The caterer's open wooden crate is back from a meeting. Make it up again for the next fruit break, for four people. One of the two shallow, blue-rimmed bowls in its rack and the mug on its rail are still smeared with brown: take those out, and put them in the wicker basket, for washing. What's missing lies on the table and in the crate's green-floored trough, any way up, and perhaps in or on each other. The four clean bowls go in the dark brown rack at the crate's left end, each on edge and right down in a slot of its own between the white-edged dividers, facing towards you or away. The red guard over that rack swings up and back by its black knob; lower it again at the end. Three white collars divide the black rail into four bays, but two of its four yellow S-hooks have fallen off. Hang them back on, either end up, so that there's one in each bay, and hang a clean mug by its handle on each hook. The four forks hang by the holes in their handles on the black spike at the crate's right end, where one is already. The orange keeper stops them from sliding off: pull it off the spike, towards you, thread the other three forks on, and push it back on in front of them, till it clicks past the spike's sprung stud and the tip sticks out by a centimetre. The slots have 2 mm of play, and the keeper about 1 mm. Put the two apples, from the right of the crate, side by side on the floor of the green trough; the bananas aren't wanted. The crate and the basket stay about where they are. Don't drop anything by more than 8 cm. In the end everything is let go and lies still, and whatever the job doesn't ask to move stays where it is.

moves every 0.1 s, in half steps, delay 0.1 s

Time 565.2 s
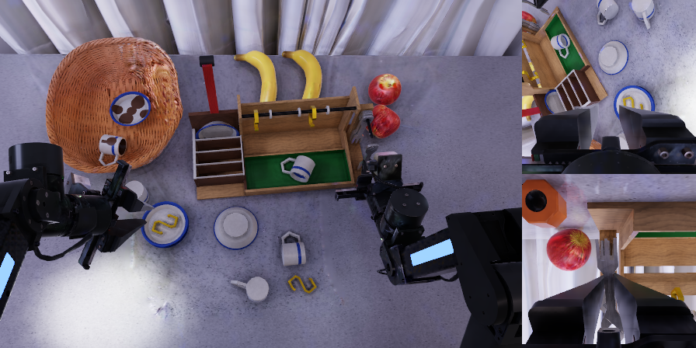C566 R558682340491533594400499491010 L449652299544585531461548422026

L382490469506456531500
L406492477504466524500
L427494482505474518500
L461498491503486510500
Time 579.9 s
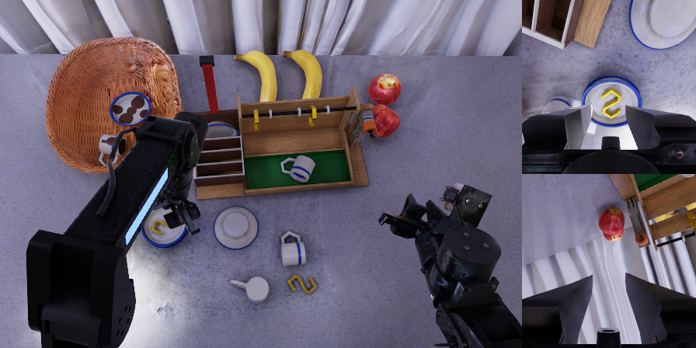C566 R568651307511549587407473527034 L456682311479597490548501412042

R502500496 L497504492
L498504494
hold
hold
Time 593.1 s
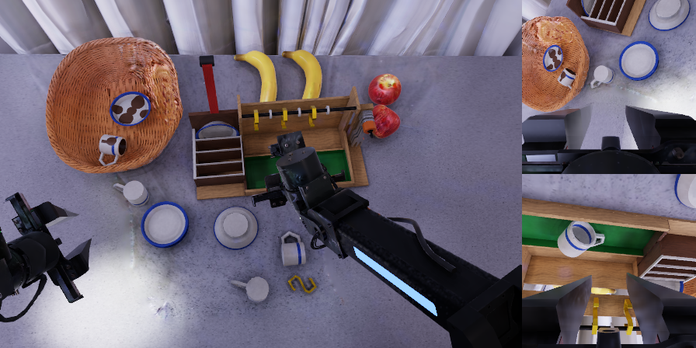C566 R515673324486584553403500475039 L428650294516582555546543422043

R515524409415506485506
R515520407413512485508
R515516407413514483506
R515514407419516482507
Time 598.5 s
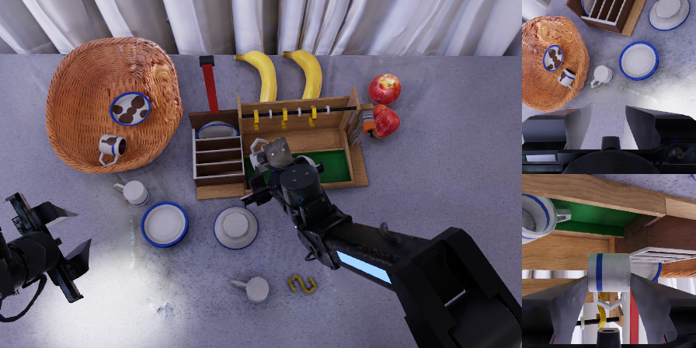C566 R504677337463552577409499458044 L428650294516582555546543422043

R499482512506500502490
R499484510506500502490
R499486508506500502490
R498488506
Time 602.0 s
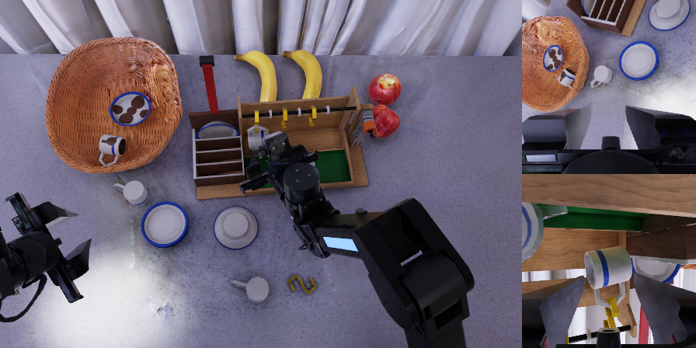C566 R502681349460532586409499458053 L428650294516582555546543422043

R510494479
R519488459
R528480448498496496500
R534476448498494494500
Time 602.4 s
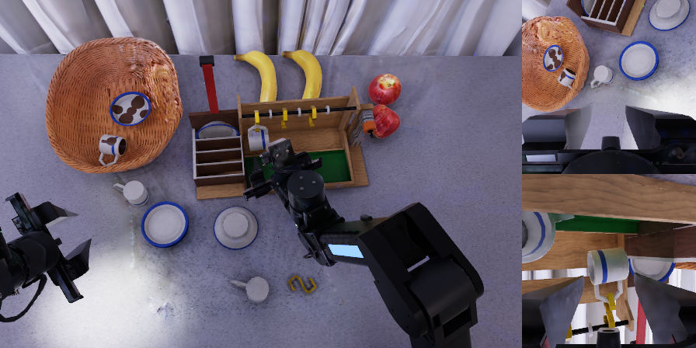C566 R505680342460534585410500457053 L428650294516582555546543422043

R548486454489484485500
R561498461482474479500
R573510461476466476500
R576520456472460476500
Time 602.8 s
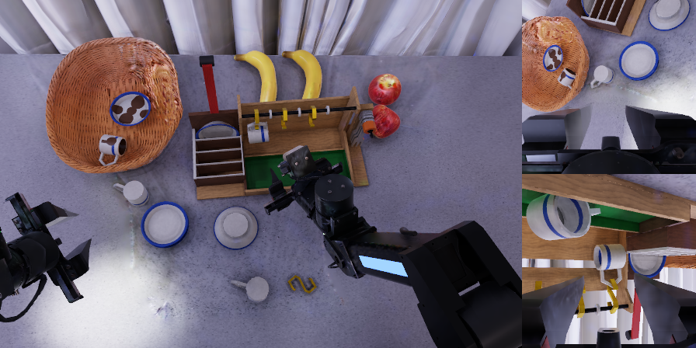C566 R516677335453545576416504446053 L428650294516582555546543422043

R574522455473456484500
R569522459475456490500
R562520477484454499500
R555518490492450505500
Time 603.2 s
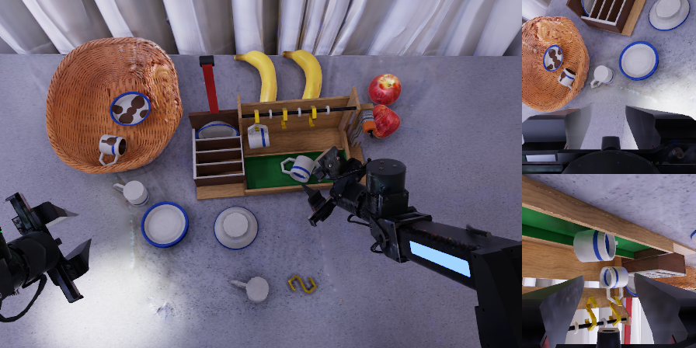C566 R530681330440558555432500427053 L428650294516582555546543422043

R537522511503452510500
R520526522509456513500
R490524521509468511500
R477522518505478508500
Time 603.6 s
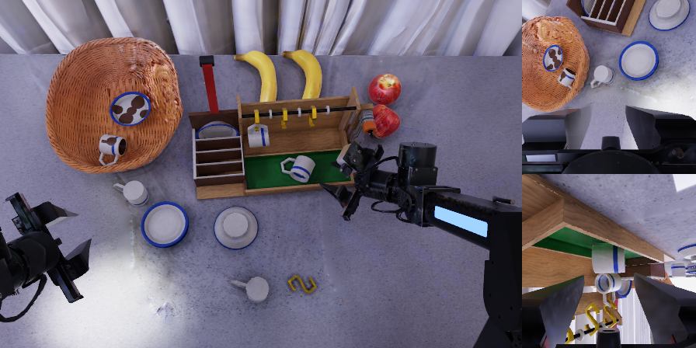C566 R536685335426553541452500412053 L428650294516582555546543422043

R477512508502488506500
R486504499500494504500
R496498496
R498498498
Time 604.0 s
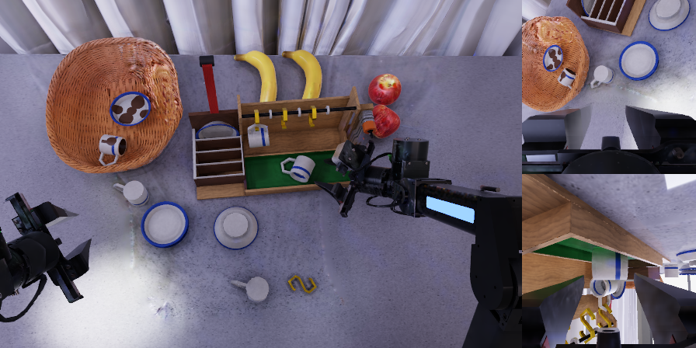C566 R533687336423551538456500410053 L428650294516582555546543422043

R498498496
R498498496
R498500496
hold
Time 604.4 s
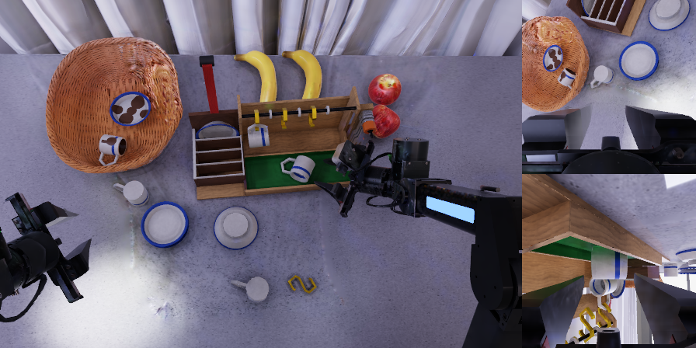C566 R533687336422551538456500410053 L428650294516582555546543422043

hold
hold
R487508507
R473516516
R469518518
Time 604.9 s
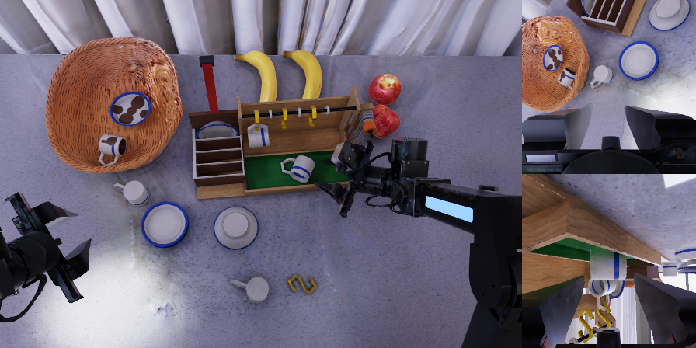C566 R531688337422550537457499410053 L428650294516582555546543422043

R475516516
R483514517
R483514515
R489510509
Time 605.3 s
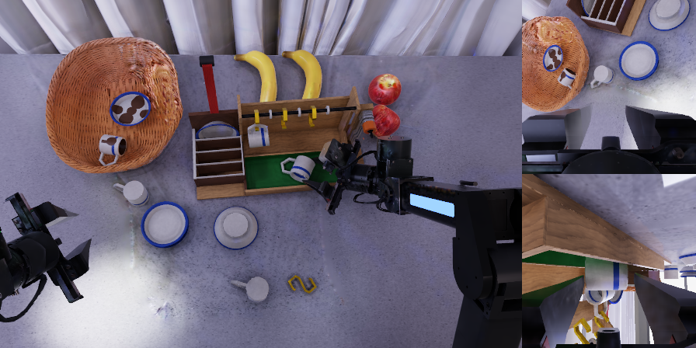C566 R526691338421550536457499409053 L428650294516582555546543422043

R497504508
R501502508
R502504506
R504504504
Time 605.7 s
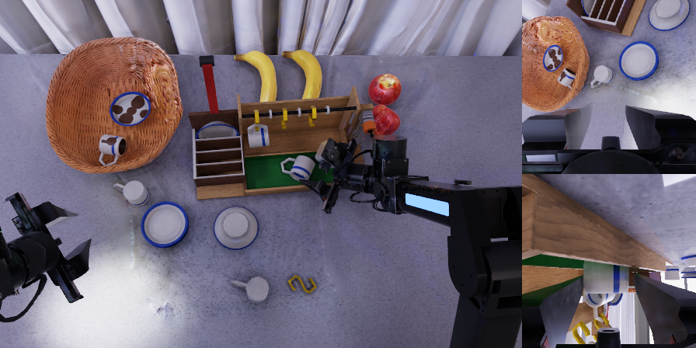C566 R525691339421550536458499409053 L428650294516582555546543422043

R502504504
R502502502
hold
hold
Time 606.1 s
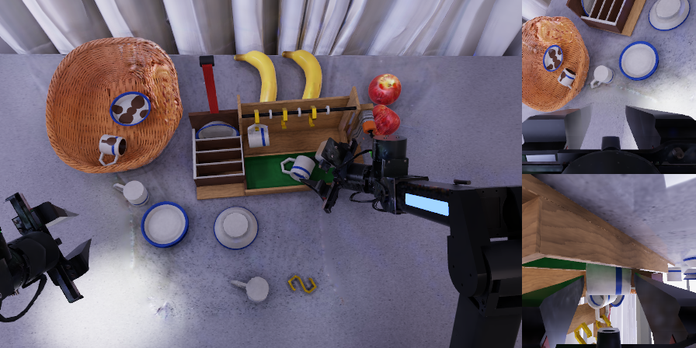C566 R526691339422551537456500410053 L428650294516582555546543422043

hold
R498502500500500500460
R498502500500500500460
R498502500500500500460
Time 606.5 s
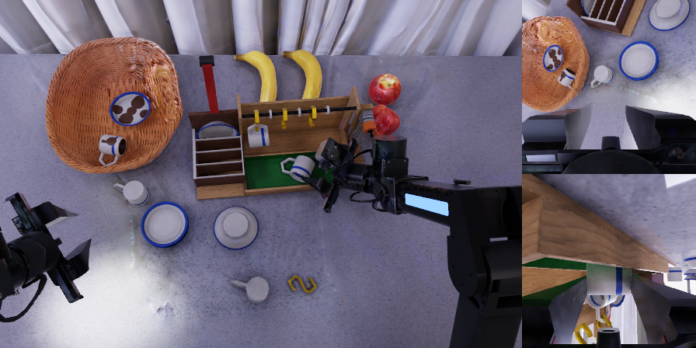C566 R526691339422550538456500410044 L428650294516582555546543422043

R498500500500500500460
R498502500500500500460
hold
R500486494 L529504510502510500500
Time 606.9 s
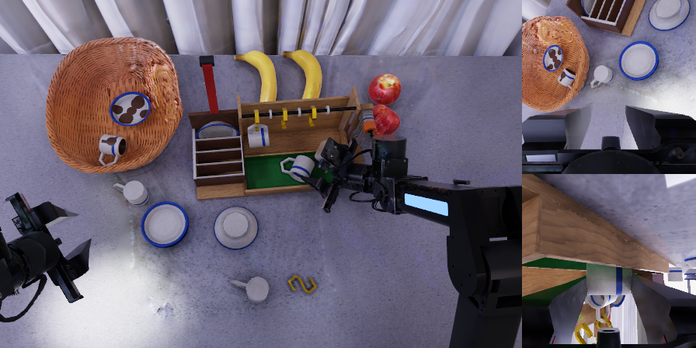C566 R525691340422550538456500410044 L428650294516582555546543422043

R501472490 L557508520504522498500
R502464476 L596512535508538495500
R502458470 L621516545511548493500
R499464456506496502490 L641518551511554491506
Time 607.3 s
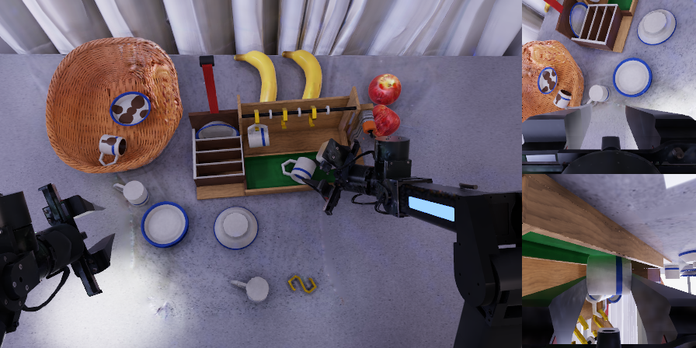C566 R526687336423551538456500410044 L444653299529580553530545416043

R498470446510494503490 L642516555513556489506
R485464459532486502490 L642510559515554489506
R470454476552478504490 L644510557515552489500
R457442489574470504490 L646510555515550487500
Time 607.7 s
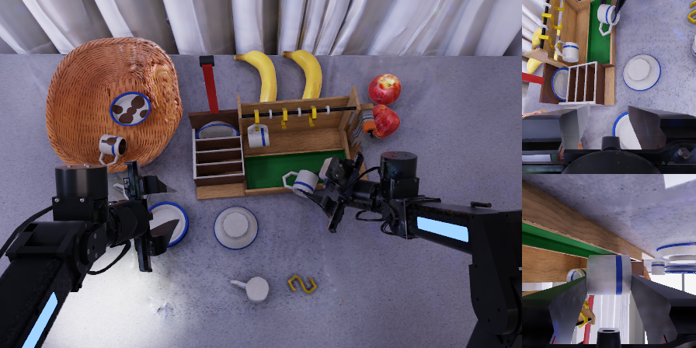C566 R524683327421546540461511409044 L472657309551575543503548412050

R451434490586466503490 L644510555513548487500
R458438493578470502490 L638512553513544487500
R466450493562476501490 L635516550511540487500
R482472497534488501490 L603522538509526491505
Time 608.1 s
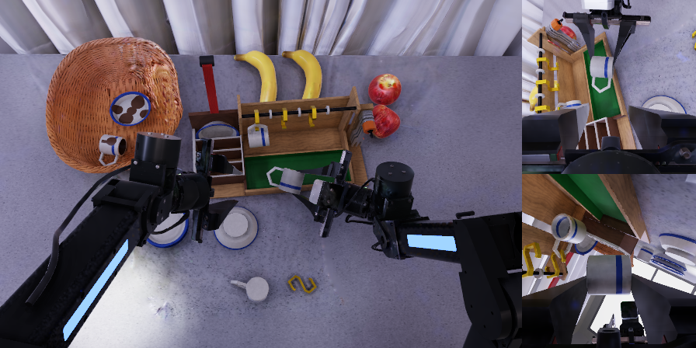C566 R517674326414528542476551417044 L498660318567568530482554418051

R492486497516494501490 L574524528504516494505
R498492498506496502490 L537514517502506496500
R498494496 L517504509
R500494498 L506498504
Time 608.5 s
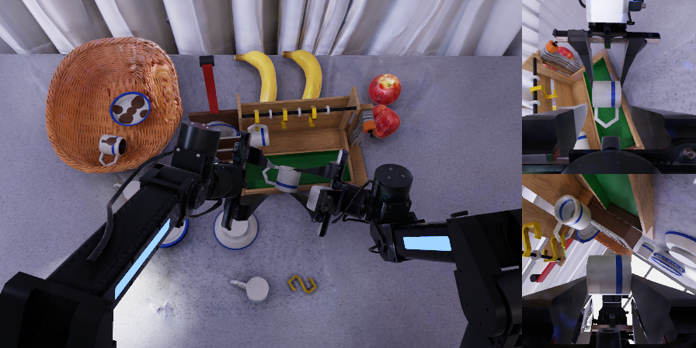C566 R516673326413525542477555420044 L507664321570566527478556420055

R500494498 L504498504
R500496498 L504500502
L504500502
L504500504
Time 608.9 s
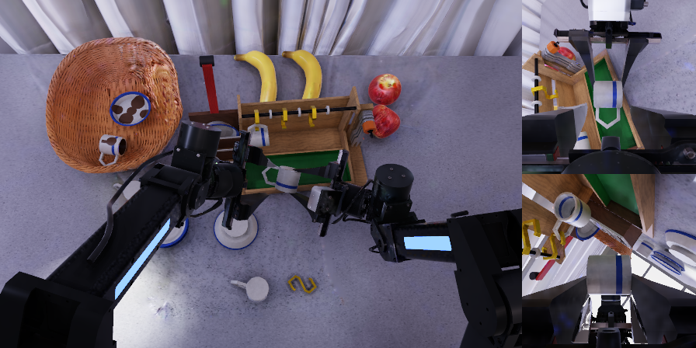C566 R516672326412524541478556420044 L507664321570566527479556420055

hold
hold
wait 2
L512512505
L523524508500498502500
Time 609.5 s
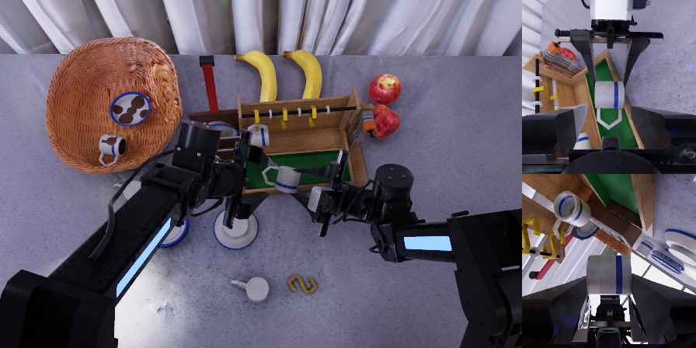C566 R516672326412524541478556420044 L508664322571565527479556420055

L527528508
L521524510
L515518513
L513516513
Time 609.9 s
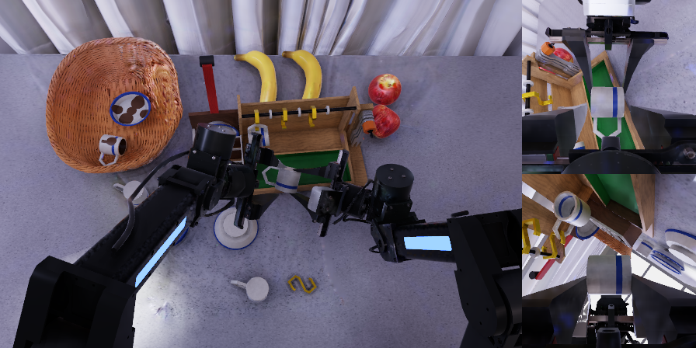C566 R516672326412524541478556420044 L512669323570566527479556420055

L510510507
L504506504
L500502502502498502460
L498502502502498502460
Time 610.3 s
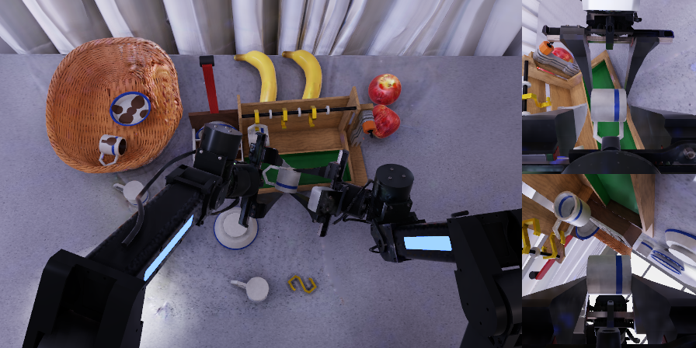C566 R516672326412524541478556420044 L514670324570566527479556420044

L498504502500498502460
L498504500500498502460
L498502500500498502460
hold
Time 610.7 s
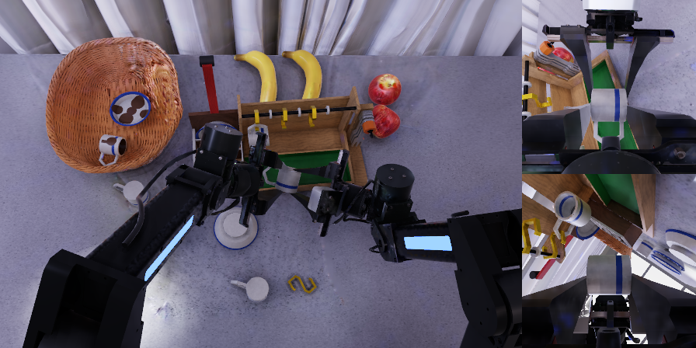C566 R516672326412524541478556420044 L514670324570566527479556420044

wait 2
R500500500500500500514
R500500500500500500512
R500500500500500500510
L504496496
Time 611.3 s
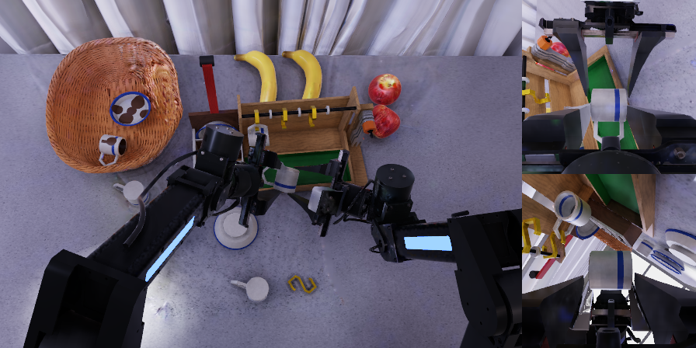C566 R516672326412524541478556420054 L513671325568567529479556420044

L504496496
L504496498
R519496491 L502496498
R539490483
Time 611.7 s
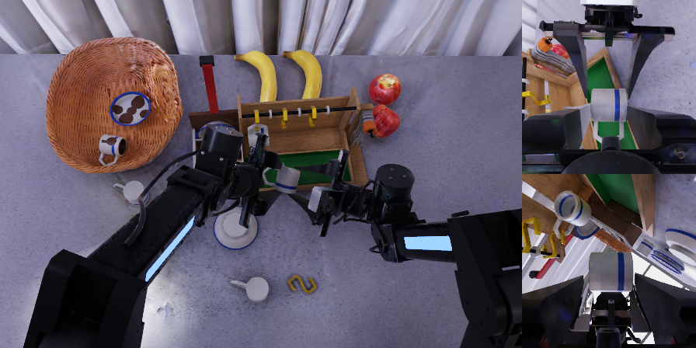C566 R516672325412524541478556420054 L514671324569567528479556420044

R562484473498502498500 L502500506511506513490
R571484467498504496500 L503502512524510528490
R575480466497516492500 L504502520540518551490
R579476468495530488500 L504504526549526568490
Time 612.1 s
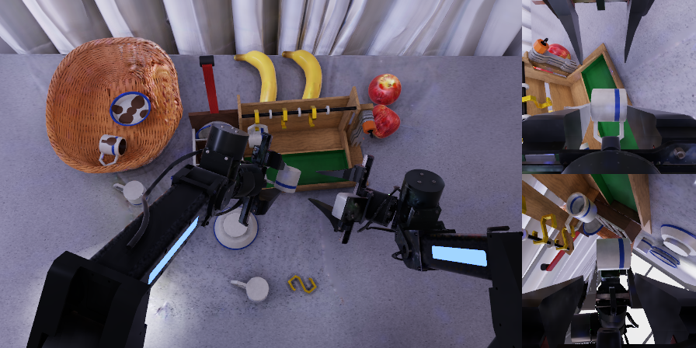C566 R529667320414525545475556421054 L515671326560573533466561428044

R588468473493548481500 L502504530554534582490
R600464476492560477500 L498510532553536590490
R606464474490566477500 L494516530547538596490
R608466472490568479500 L492512531545540598490
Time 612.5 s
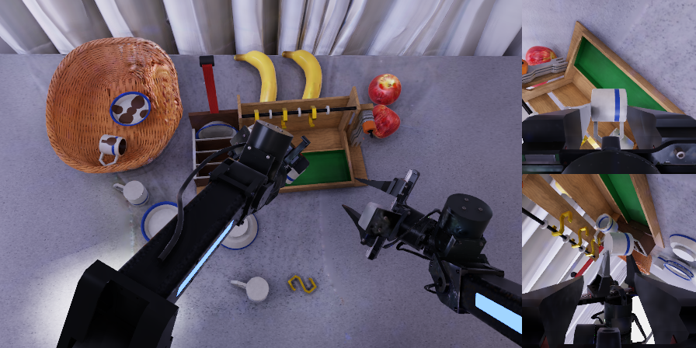C566 R546658314437536569458559431054 L517672331530583548423550461044

R606468472489564481500 L489508533539538595490
R602468472489562483500 L489508537533534591490
R582478476489548487500 L487508543521522566490
R564488481491538491500 L485510545513512543490
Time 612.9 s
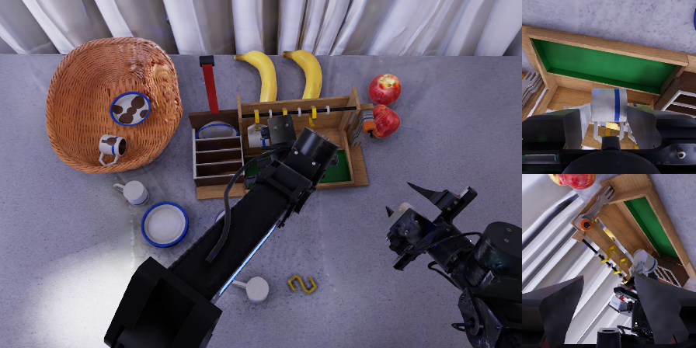C566 R564651309470543585443563448054 L517674337501579561401509489044

R535498489494522496500 L484506531506502523490
R518498497498510498500 L487502515503500512490
R508500501 L494498506502498506490
R506500500 L496498506
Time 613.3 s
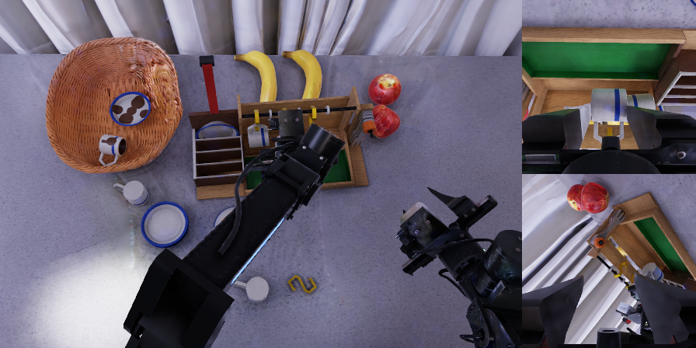C566 R568651307478546586440563451054 L516675340496578563400501492044

R504498500 L496500504
R504498502 L494500504
R504498502 L496500502
hold
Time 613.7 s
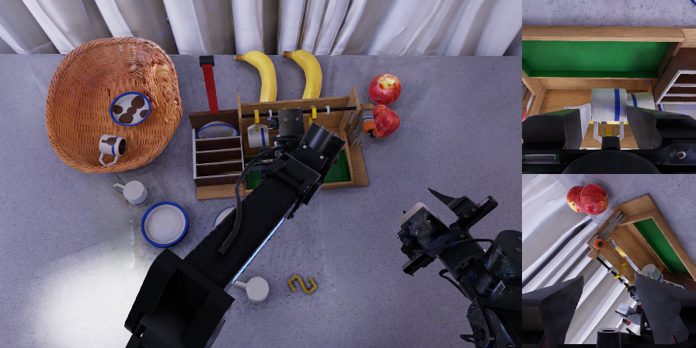C566 R568651307478547586439562451054 L515675341494577563400500491044

R502496502
hold
hold
hold
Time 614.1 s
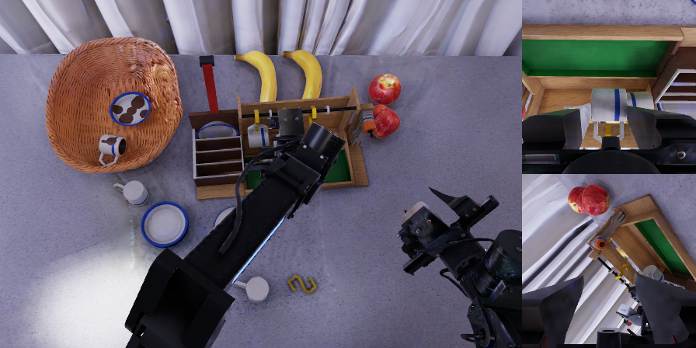C566 R569650307479546586439563451054 L515675341494577563400500491044

hold
L501504514
L498508528
L494512532
L492516529
L496516524
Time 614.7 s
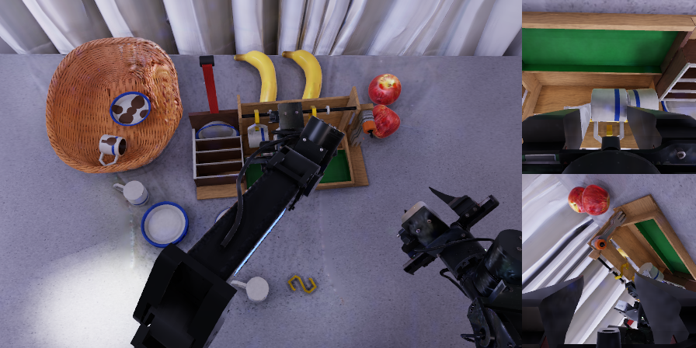C566 R569650307479546586439563451054 L515677347493576564401500489044

L498518520500502500490
L499518514508502501490
L499516514518502501490
L499512514524502502490
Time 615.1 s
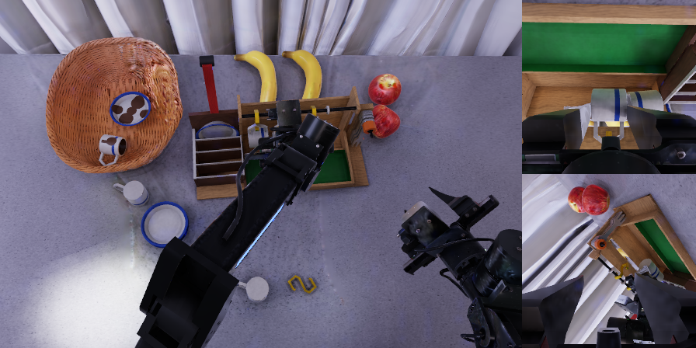C566 R569650307479546586439563451054 L514681349492574567401499490044

L503502512526502502490
L503500508516502501490
L502498504508502501490
hold
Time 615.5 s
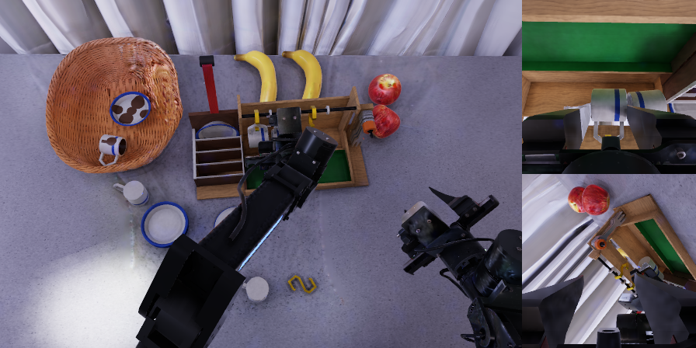C566 R569650307479546586439563451054 L515681351492565575400499490044

hold
hold
hold
L500498498500500500514
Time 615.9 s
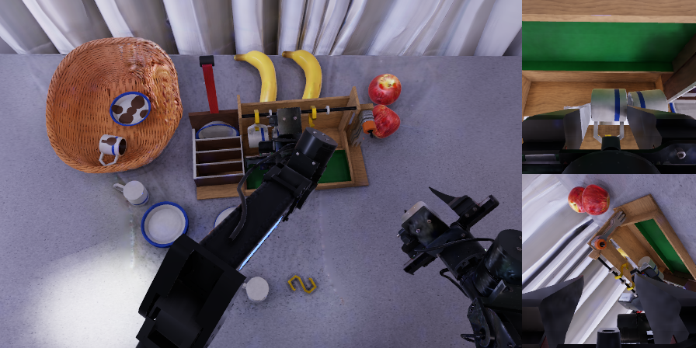C566 R569650307479546586439563451054 L514682351492565576400499490044

L500498498500500498510
L500498498500500498508
hold
L501490484
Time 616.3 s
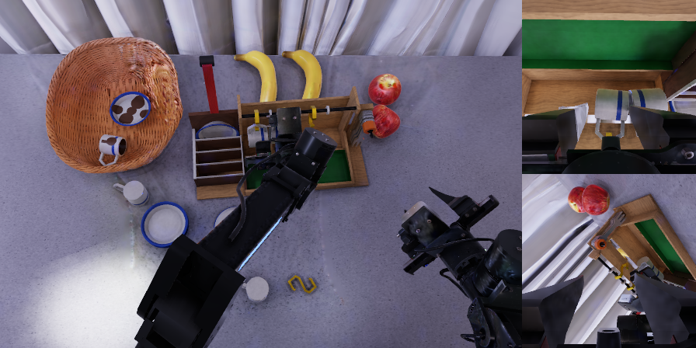C566 R569650307479546586439563451054 L514681351492565576400500490053

L505478466
L504464452498500496500
L502458446496498494500
L480468442490492479500
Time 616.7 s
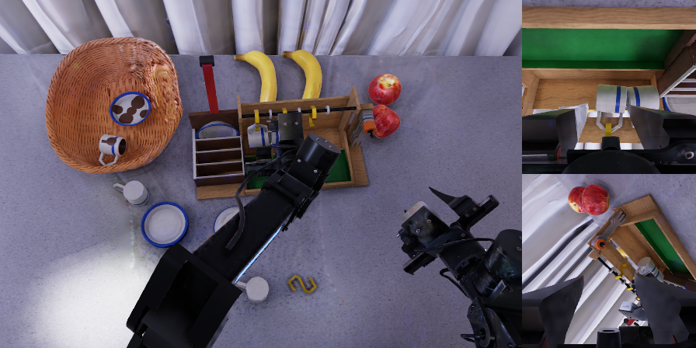C566 R569650307479546586439563451054 L515675343494566575400501491053

L463480439480486468500
L450492426469478458491
L444496416462474451491
L451504404457468453490
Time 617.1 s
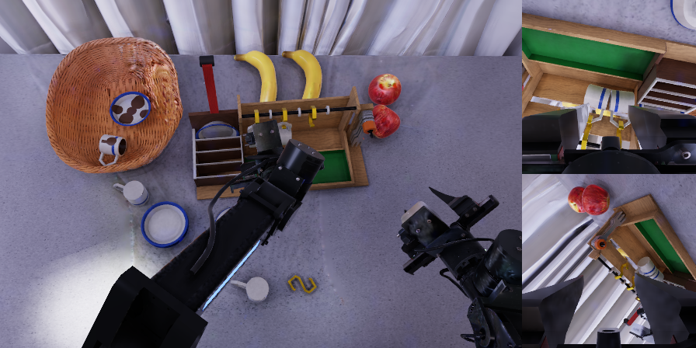C566 R569650307479546586439563451054 L506670330503577564405522477045

L455510400453466454494
L460516395449462460493
L460518391447460462500
L462520389444456468494
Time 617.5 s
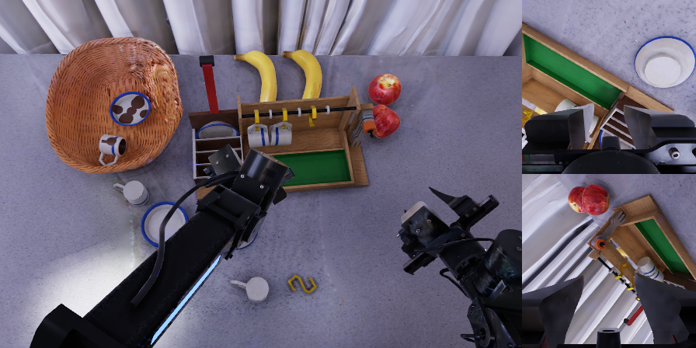C566 R569650307479546586439563451054 L498671312513590541422535448036

L464524389442454471500
L467526387442450475494
L469526385441448479500
L472528392443448484494
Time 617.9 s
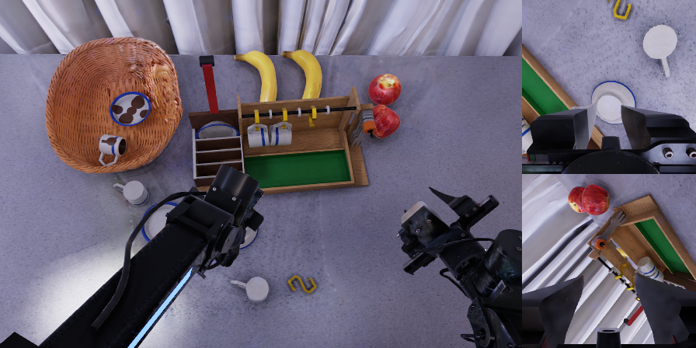C566 R569650307479546586439563451054 L492675293520597514447523418029

L476530400445450488500
L488538427460464493500
L498542450474478496500
L502528474486490497500
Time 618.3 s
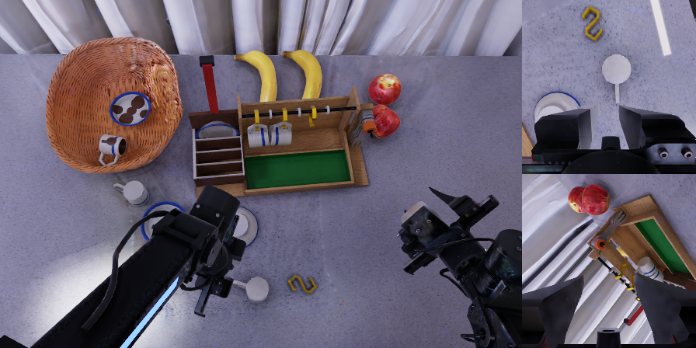C566 R569650307479546586439563451054 L489682280525597495469503405025

L501512486492496499500
L498502494
L496502494
L497502492
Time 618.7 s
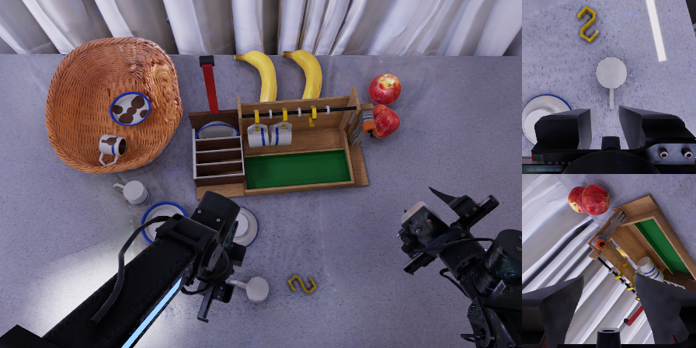C566 R569650307479546586439563451054 L490683279526596493470501405025

L496500494
L496500494
L498500496
L498500498
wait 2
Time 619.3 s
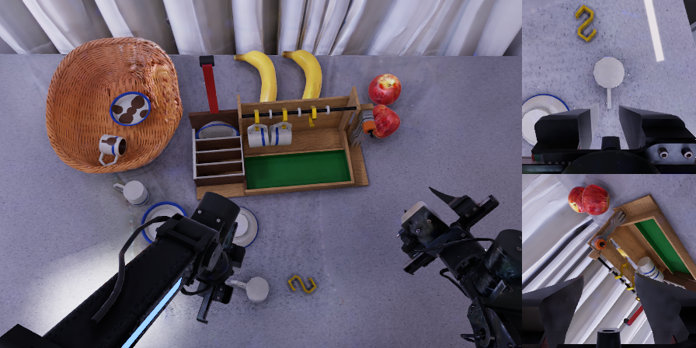C566 R569650307479546586439563451054 L489683278525596492470500405025

hold
L506516498
L510534499
L512538499
L508534497
L508528499
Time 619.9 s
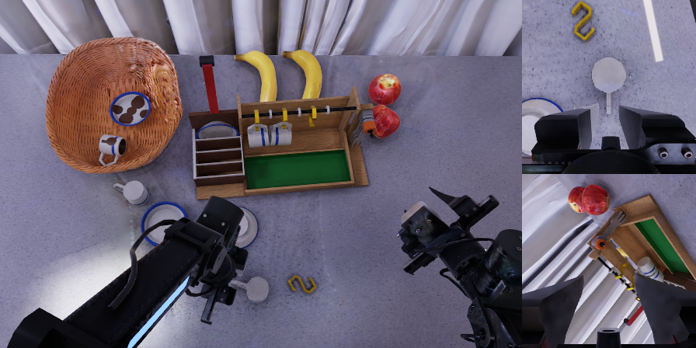C566 R569650307479546586439563451054 L491689278525596492470500405025

L508526497
L504516498
L502508498
L500504498500500500475
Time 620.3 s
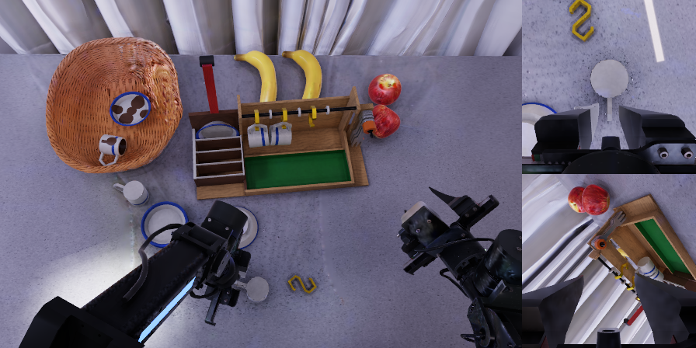C566 R569650307479546586439563451054 L492692278526596492470500405025

L500504498500500500475
L500506498500500500488
L500504498
L500504498500500500495
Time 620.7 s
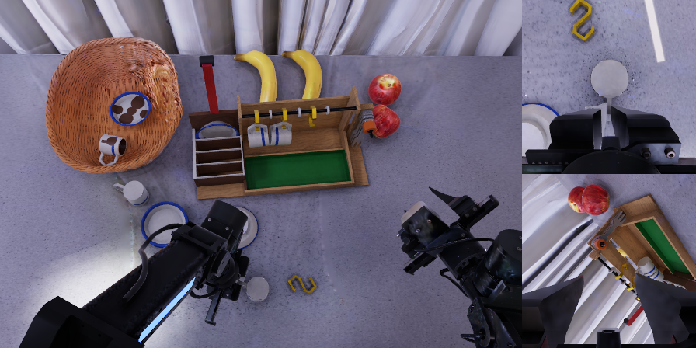C566 R569650307479546586439563451054 L492692278526596492471500404006

L500504498500500500495
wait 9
R479506492503494492500 L500476498
R455514487507488485500 L500450498
R424524476512476475500 L505424510496488502495
R406528471517470467500 L512412529492476503495
R394528468525466464500 L522422554477450506495
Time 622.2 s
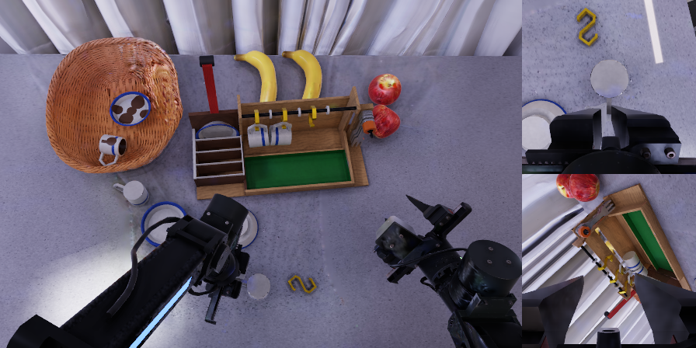C566 R555654303472545585456572447054 L493681280526596492476499403006

R390528468529466464500 L527436570465428509495
R390526470531466466500 L528448578459416511495
R388520469534466471500 L529448572457412513495
R394518476534472477500 L524456554465428511495
